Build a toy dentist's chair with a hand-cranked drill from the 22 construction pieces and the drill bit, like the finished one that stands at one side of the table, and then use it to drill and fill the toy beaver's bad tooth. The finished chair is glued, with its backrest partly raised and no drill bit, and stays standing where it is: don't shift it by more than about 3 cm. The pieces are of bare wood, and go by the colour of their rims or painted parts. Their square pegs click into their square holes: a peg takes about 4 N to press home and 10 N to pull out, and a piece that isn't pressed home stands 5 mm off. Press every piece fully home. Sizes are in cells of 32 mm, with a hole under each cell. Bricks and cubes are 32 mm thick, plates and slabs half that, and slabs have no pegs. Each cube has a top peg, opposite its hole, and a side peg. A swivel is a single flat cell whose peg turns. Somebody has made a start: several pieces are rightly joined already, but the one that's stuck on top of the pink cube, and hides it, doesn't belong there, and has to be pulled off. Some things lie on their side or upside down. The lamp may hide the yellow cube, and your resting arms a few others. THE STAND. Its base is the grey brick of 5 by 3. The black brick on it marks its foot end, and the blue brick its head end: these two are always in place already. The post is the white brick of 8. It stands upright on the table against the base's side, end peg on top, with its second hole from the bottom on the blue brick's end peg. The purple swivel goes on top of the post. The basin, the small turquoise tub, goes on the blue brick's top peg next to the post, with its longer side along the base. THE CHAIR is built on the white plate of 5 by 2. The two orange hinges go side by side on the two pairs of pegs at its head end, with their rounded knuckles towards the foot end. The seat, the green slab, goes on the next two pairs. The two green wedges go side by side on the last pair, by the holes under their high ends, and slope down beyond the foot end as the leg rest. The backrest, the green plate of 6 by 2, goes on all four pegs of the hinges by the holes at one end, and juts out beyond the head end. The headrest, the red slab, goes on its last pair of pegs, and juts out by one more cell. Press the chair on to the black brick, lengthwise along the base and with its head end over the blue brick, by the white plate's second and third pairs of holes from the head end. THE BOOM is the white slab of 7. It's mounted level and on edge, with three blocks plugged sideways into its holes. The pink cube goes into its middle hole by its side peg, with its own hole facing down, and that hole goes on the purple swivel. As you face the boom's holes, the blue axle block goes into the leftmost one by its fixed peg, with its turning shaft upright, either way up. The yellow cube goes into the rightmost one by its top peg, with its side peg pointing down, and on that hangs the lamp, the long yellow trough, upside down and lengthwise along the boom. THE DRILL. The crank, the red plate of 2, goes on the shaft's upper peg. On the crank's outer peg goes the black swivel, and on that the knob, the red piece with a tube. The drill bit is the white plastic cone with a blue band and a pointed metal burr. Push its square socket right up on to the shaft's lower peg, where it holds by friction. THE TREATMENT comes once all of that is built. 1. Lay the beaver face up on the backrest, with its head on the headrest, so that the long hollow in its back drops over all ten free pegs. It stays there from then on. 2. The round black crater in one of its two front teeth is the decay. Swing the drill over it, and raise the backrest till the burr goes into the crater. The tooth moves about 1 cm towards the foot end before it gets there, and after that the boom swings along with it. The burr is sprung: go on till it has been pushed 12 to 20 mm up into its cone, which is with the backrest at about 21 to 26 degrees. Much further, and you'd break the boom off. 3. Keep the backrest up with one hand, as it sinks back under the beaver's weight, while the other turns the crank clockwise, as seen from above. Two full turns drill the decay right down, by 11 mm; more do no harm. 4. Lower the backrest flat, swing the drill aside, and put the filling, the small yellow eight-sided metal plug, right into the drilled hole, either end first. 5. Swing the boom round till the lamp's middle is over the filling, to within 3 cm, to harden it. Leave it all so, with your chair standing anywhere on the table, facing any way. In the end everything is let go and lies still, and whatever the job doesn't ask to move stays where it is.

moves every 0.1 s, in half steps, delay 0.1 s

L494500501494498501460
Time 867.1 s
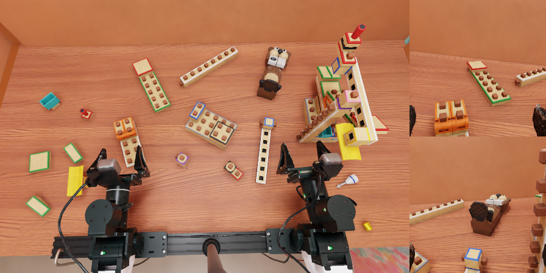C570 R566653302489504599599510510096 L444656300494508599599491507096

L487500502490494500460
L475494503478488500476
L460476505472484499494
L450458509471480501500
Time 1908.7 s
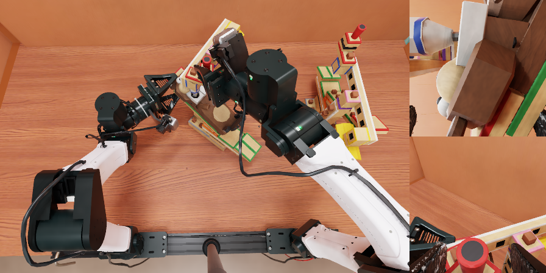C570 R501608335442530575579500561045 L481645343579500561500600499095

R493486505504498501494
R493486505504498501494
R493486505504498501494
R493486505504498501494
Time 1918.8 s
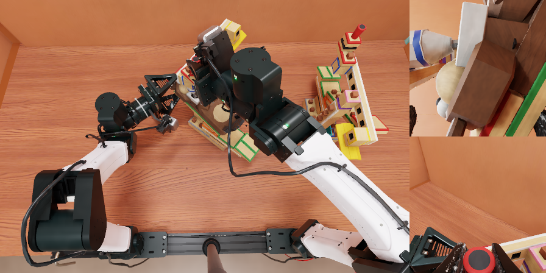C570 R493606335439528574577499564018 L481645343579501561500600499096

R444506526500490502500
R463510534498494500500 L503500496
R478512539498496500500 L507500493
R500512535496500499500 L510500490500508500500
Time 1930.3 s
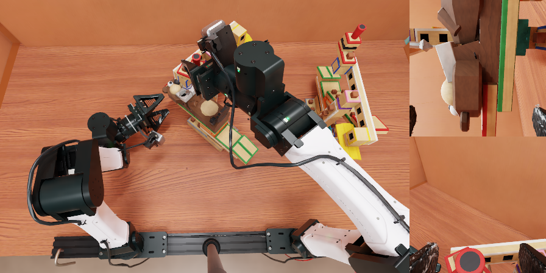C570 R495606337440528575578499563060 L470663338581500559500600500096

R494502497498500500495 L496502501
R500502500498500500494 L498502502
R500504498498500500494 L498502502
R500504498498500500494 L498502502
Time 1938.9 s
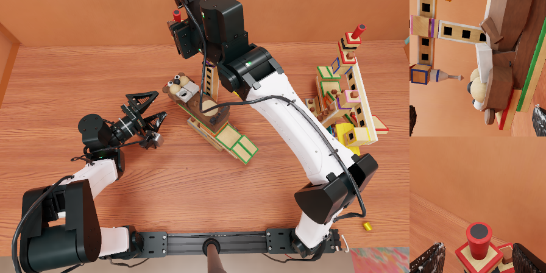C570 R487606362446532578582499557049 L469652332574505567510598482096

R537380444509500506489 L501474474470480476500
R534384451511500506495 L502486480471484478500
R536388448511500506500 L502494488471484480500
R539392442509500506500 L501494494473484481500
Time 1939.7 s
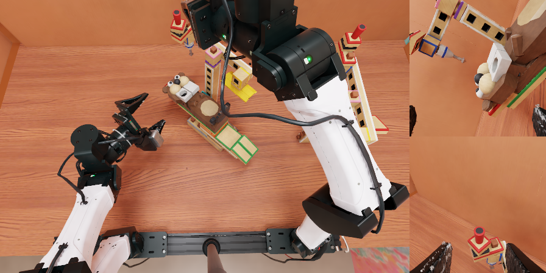C570 R497582348446533578582499557039 L467646325561513579535584459096

R568434472505510507500 L496494501475484479500
R581454493501514506500 L496492499475482479500
R575470504499514506500 L498486502481484482500
R571484513497516507500 L495480503485484483500
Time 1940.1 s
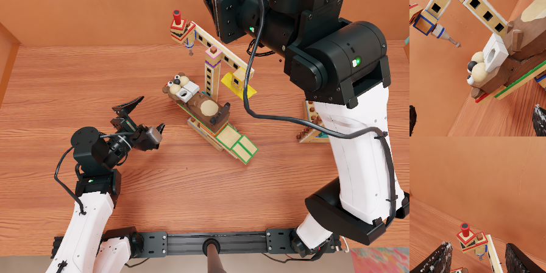C570 R508575345451532581586501552039 L465647323554519582548573451096

R567500523493516507500 L495480503483482481500
R570508527491518506500 L496476501485482481500
R574508528493518507500 L494472501485482481500
R574514528491518506500 L492472500485480481500
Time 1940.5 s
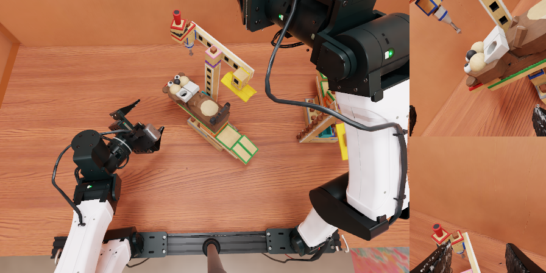C570 R520574350459533585591505542039 L464648321548525584559561448096

R572518528489518506500 L492468500487480481500
R574520526489518506500 L492464499489480482500
R575516524491518506500 L491464496489480482500
R576516520491518506500 L493466497489480482500
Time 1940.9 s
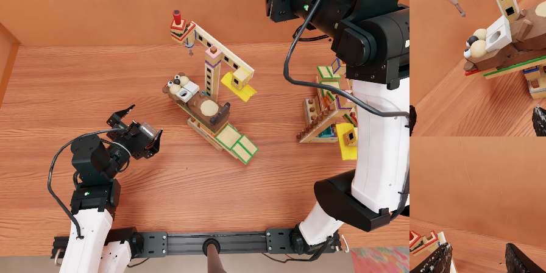C570 R533576355468537587595509531039 L461649318541531586570549449096

R576514518491520506500 L491466496491478482500
R578514517490520508500 L491466494490478480500
R576514516492518509500 L489468492491478482500
R579514511492518509500 L488466490491476482500
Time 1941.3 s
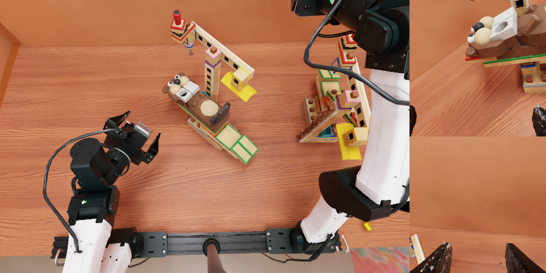C570 R547579358478541589597513518039 L459649315533537587580537453096

R580516507492518509500 L488468488491476482500
R576518506490518508500 L488466488493476482500
R577522502490520510500 L486468485493476482500
R579520503490520510500 L485468483493474482500
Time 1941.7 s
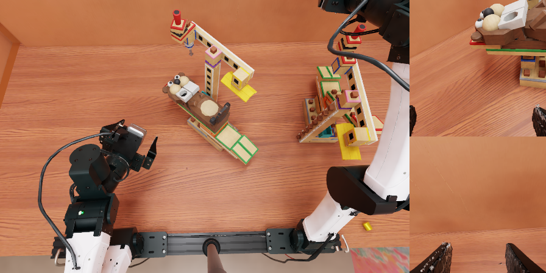C570 R562581360487544589598518505039 L457650310525543587589525461096

R577520500492520511500 L485468483495476483500
R580518499492520509500 L483468481495474483500
R578520494492520511500 L484472477495474483500
R577520492492518511500 L484470479497474483500
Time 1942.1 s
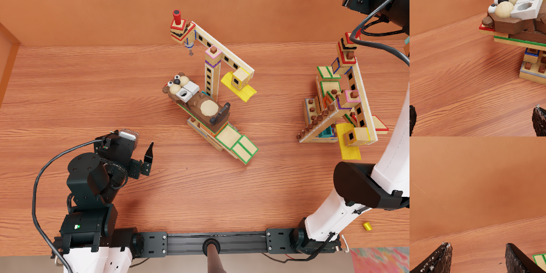C570 R576583360497547588597522492039 L454651304517548586595515473096

R577518490492520511500 L482468476497472483500
R578522486492520511500 L482470474497472483500
R576518488494520511500 L482470474499474486500
R577518482494520511500 L483468481502478488500
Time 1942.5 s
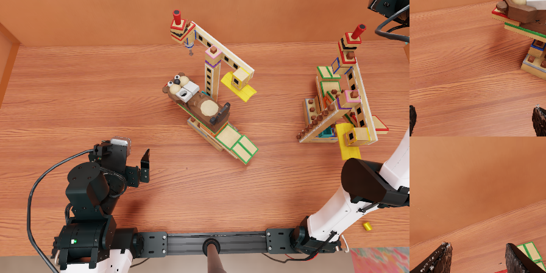C570 R590586358505550586594526479039 L451652298509553584599505486096

R576518476493520513500 L488468488504482491500
R573518477494520511500 L492468490503486493500
R574520475493520513500 L496468497505492497500
R572520475493520513500 L500466502506496499500
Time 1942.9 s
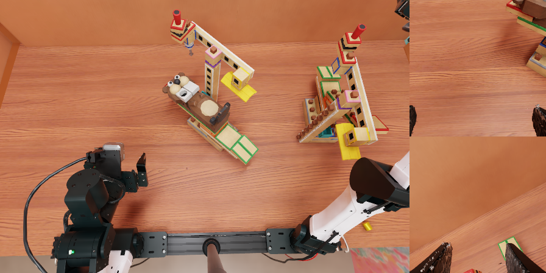C570 R603588354514553583589531466039 L449652295504555583600500496096

R570516474496518511500 L501466506508500500500
R546508482499512508500 L503466507508500500500
R534506482499510506500 L505466507508502501500
R528508483499508508500 L503466507508502501500
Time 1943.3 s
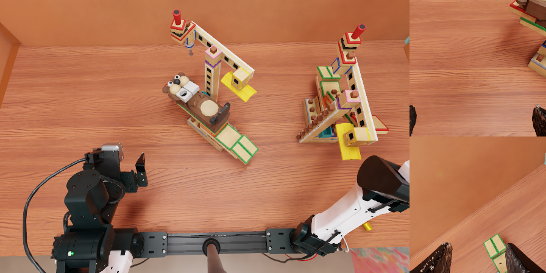C570 R614591350520556580583534456039 L448652294503555583600499498096

R530510481497508507500 L505468507508502501500
R528510483497508507500 L505468507508502501500
R523506488499506504500 L505468507508502501500
R518504491499506504500 L505468507506502501500
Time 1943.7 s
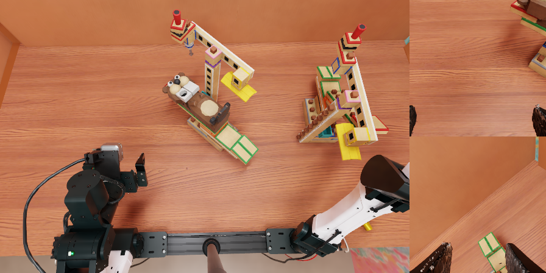C570 R619592348522558578579536451039 L448652294502555583600499498096

R516506489 L505468507506504501500
R514502488499504504500 L503474505
R516502491 L503482505
R514504492500504502500 L503484505
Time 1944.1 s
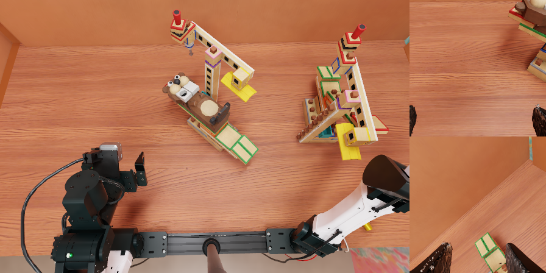C570 R622592346524559577577537448039 L448650295502554584600499498096

R507504493 L501484504
R503506496 L501484504
R501500494 L501484504
R500494490 L503484505
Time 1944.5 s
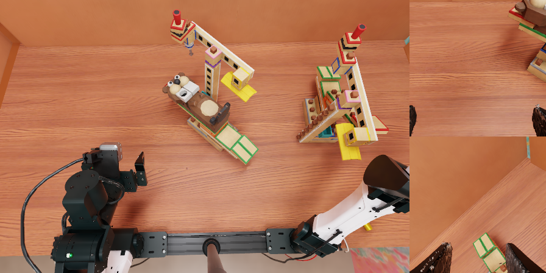C570 R624594347524560577576537447039 L448650295502554584600499498096

R498490489 L503484505
R498490489 L501484504
R498490489 L501484504
R498490489 L501484504
R498490489 L503484505
R498490489 L503484505
R500490490 L501484504
R498492489 L501484504
R498492491 L503484505
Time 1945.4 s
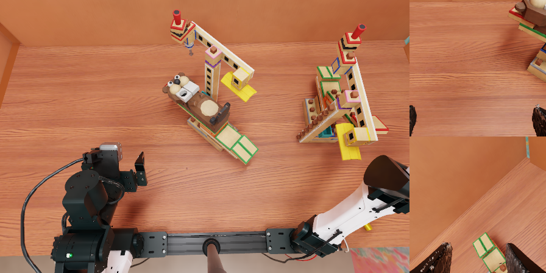C570 R624594346524560576576537447039 L448650295502554584600499498096

R497492493 L503484505
R499494496 L501484504
R498494498 L501484504
R498494498 L501484504
R498494498 L503484505
R498494498 L503484505
R498494498 L501484504
R498494498 L501484504
R498494498 L501484504
R498494498 L503484505
R498494498 L503484505
R498494498 L501484504
R524500482501508504500 L501484504
R549504464499516508500 L501484504
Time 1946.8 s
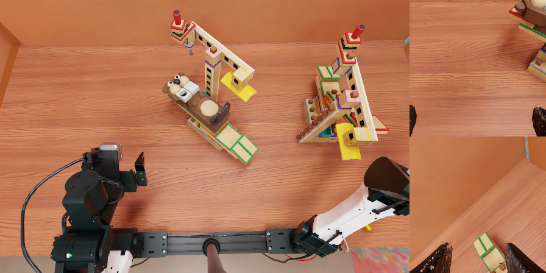C570 R624594346524560576576537447039 L448650295502554584600499498096

R563508455498520510500 L503484505
R565508455500522510500 L503484505
R564520461500522512500 L501484504
R560526460497520516500 L501484504
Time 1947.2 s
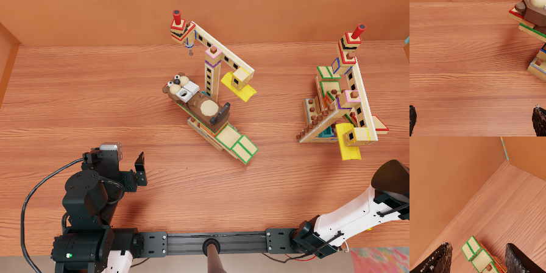C570 R635594337532561573567540437039 L448650295502554584600499498096

R556520453499522516500 L501484504
R556514451501522514500 L503484505
R557520456499520514500 L503484505
R556532453497520518500 L503484505
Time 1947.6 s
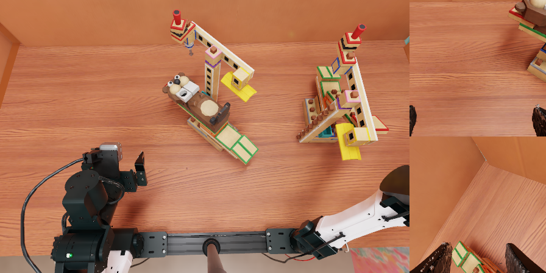C570 R646596328537564567555543428039 L448650295502554584600499498096

R557538456497520518500 L501484504
R556542462496520520500 L501484504
R552558463494520523500 L501484504
R551566465493518525500 L501484504
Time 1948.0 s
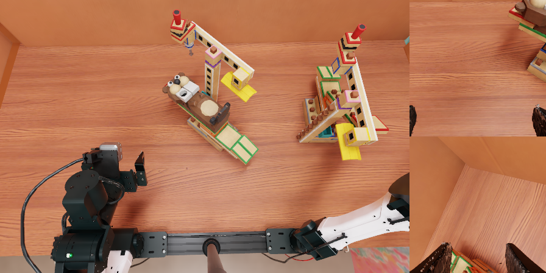C570 R654600318540568561541546421039 L448650295502554584600499498096

R547568464491518525500 L503484505
R542566459491518527500 L503484505
R540576459491518529500 L501484504
R544578461493518527500 L501484504
